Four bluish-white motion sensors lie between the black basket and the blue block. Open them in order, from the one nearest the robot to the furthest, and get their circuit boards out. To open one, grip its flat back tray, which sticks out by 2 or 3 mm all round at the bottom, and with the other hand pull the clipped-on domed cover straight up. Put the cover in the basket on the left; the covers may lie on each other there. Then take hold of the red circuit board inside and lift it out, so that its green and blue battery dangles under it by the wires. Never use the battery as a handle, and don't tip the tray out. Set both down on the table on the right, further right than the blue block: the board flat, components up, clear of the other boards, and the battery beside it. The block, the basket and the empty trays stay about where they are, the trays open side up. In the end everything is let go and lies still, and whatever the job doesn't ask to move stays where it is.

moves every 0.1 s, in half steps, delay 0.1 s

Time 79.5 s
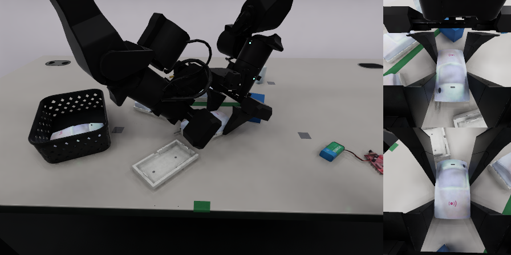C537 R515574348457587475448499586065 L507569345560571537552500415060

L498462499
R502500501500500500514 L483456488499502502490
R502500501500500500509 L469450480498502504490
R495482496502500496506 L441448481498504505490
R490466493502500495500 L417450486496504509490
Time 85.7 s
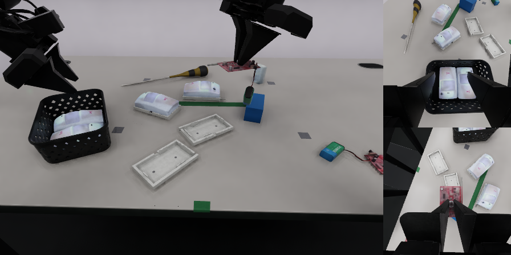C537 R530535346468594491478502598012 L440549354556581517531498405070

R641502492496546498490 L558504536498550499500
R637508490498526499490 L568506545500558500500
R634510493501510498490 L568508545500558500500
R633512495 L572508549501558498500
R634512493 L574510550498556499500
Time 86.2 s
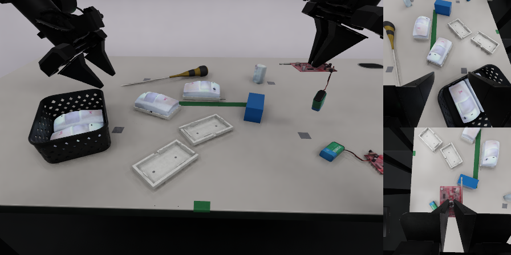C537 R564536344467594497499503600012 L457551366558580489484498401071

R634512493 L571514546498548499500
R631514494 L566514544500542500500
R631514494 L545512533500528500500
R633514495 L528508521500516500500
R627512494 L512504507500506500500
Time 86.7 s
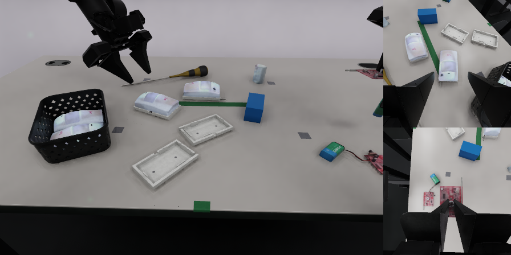C537 R598540343466594497499503600012 L470554375553580470454497411071

R620512496 L504500502
R596518496 L500502500
R578524497
R535540500
R503554499
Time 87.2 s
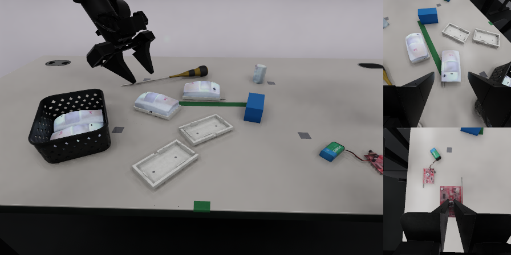C537 R619545342465594497499503600012 L471554375552580470454498411071

R463558499
R444554499
R426550498
R424548500
R428548499
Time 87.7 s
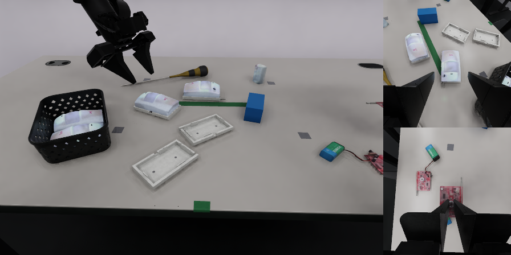C537 R605559341466594497498503600012 L471555375552580470454497411071

R435550500
R450548500
R463548499
R480536500
R491526500
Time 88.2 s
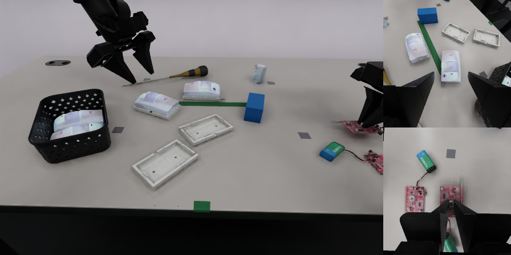C537 R594570341466594497498502600012 L471555375552580470454497411071

R498512499499502502514
R500506500499502502512
R500502500500500500509
hold
hold
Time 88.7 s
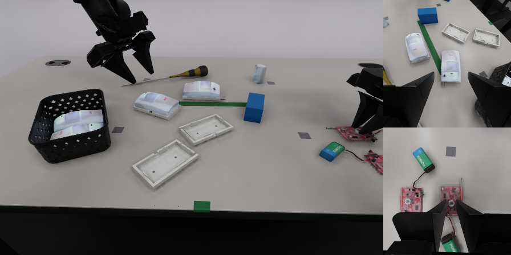C537 R593572341465594497499503600023 L471554375552580470454497411071

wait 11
R502484501
R502468501
R488458503500502500540
R476456505501504503540
R438456512501508507538
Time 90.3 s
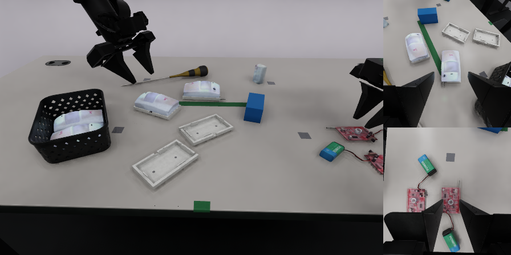C537 R591565341465594497500503600055 L471554375552580470454497411071

R407454518503512508519
R382462521500516509507
R375472522502518512500
R368486523502520512500
R368496523502520512500
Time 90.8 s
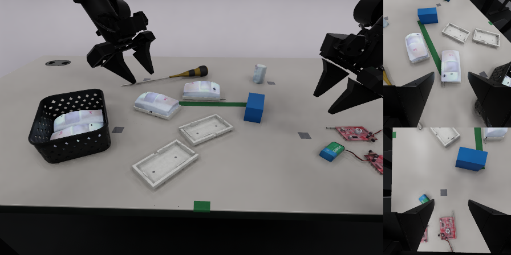C537 R564557347459591504514502599073 L471554375552580470454497411071

R368500523502520512500
R369500526503520512500
R367504525503518512500
R369502526503518512500
R369502526503518512500
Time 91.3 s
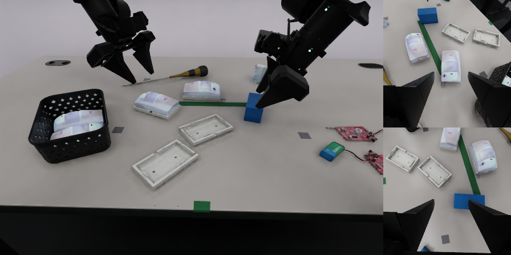C537 R531558353453587514530501595073 L471554375552580470454497411071

R369502526502518512500
R378502525502518510500
R386502522502518510500
R409502519501514507500
R426500516501510507500
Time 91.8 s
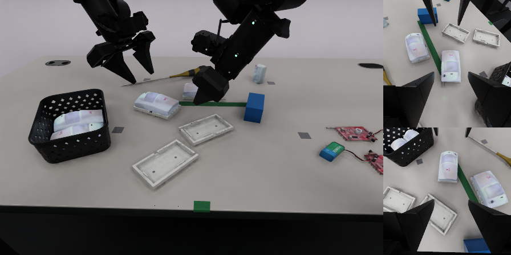C537 R502559358450583523544502590073 L471554375552580470454497411071

R454502510500508504500
R470502504
R486502503
R496502500
hold
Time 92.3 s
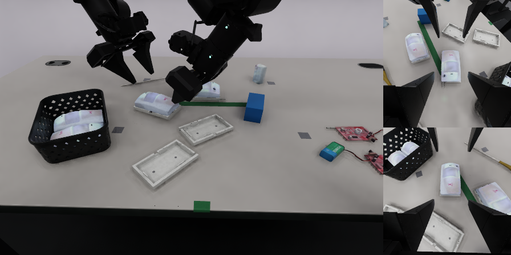C537 R495560360449582525547502588073 L471554375552580470454497411071

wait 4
R489512504505500504500 L502516495
R480524511509500508500 L506530492504500502500
R469540517509500508500 L515548487505500502500
R463546519508500508500 L522554485506498501500
R463544521504500506500 L526552485
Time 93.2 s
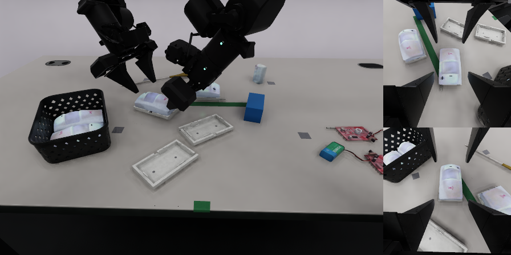C537 R490567363445578530547500588073 L473563373551581472453499411071

R465540520 L526546485
R477528514 L520532489
R486518507 L513520495
R494508504500500500477 L505508498500500500475
R497502503500500500477 L503504499500500500475
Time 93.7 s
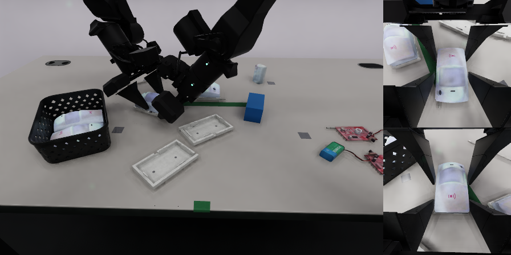C537 R485573365444577530547500588065 L477570371552581473454500411062

R497500501500500500486 L501502498500500500484
R497500501500500500486 L499500497498500499487
R499500502502500501486 L501500498498500499487
L500502500500500500487
hold
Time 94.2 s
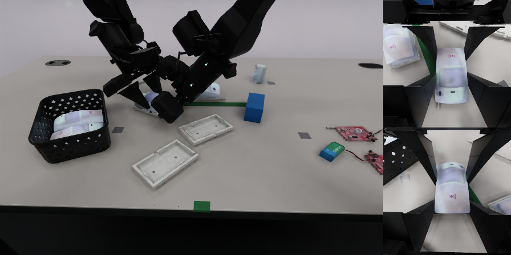C537 R484574365444577530547500588065 L477570371552582474454500411060

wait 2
L500490500
L500482500
L498472499
L499462502
R503502499499500497514 L488454508500496500490
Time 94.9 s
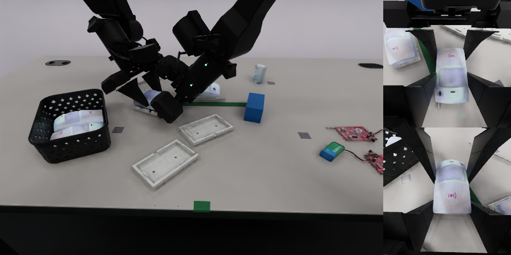C537 R484573366443577530547500588065 L477566370552581473454500411060

R499500497498500499509 L474452515501492503490
R495482502497504497506 L457448509500482504490
R489466506497506492500 L445446502500476504490
R481462509490512487460 L432462466499462508490
R476466511488516484460 L426478435500452511490
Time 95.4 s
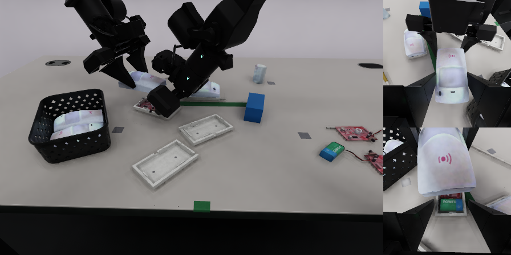C537 R482569367449581530550499586061 L466553370553583482470498405060

R475478513486518481461 L418492412499442513490
R473492512486516481481 L416492409501440513490
R478498510489512484492 L419492410501444513490
R485498509492510488500 L427494418502448512490
R492498503496504494500 L442494433500458509490
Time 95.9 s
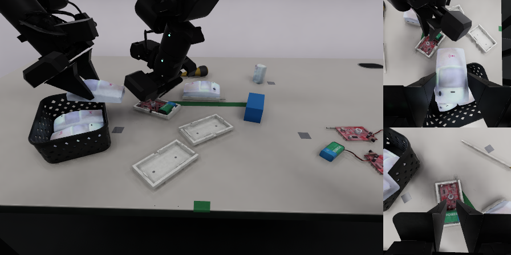C537 R476566370465590527561499580022 L446551346545589505519496402060

L451496448501466507490
L468496469502478505490
L478498480500486504490
L491496492501494503490
L495498498
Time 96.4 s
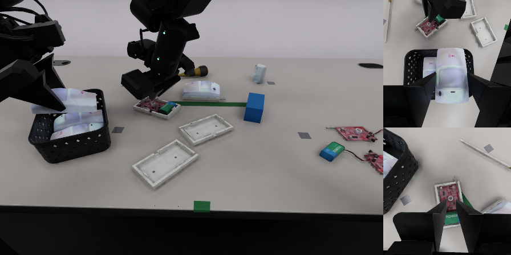C537 R476566370467590527562499579022 L439551338540591513536498407060

hold
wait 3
R496508505 L502516501500498500490
R491518507 L502532501500496500490
R488522508 L503550499
R489522510 L501560498
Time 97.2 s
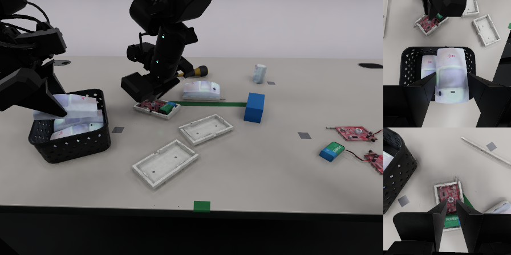C537 R475570371467590527561499579022 L439556338539591514538498408060

R491514507 L501548498
R494510504 L500530500
R497504503502500501478 L499512502501500498514
R499500502502500501478 L500504500500500500508
R498500499500500500489 L501500498500500500505
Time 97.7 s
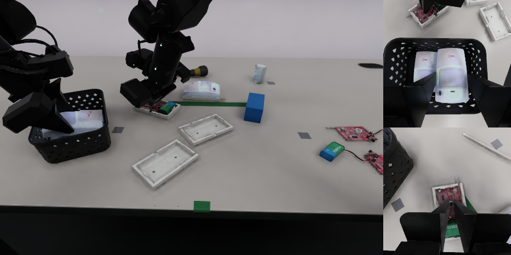C537 R474572372466590527561499579012 L439563338540591515539498408069

R498500499500500500489
R497498501500500500489
hold
hold
hold
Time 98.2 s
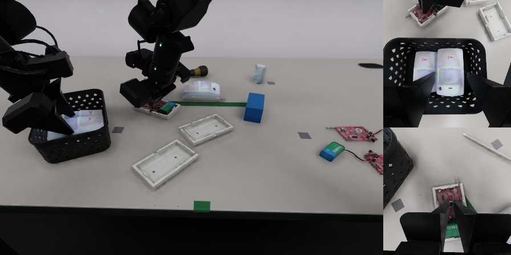C537 R474572372467590527561499579012 L439563338540591514538498408068

hold
R500490500 L498484499
R502480501 L498468499
R503466497 L500446500501500498500
R503456497 L501432498502500496500
R509440495 L517446501506500485500
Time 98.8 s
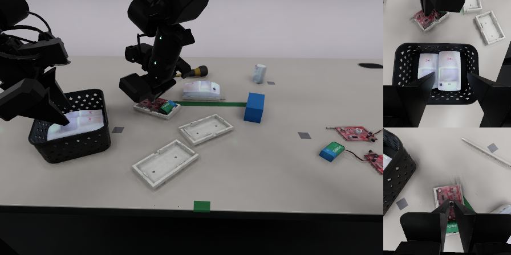C537 R474567371467590527561499579012 L439554338541590515539498408068

R516430494 L534466502510500478500
R514424497 L532484501509502480500
R511430500 L521490502506500487500
R505430504 L508496501503500493500
R504430506
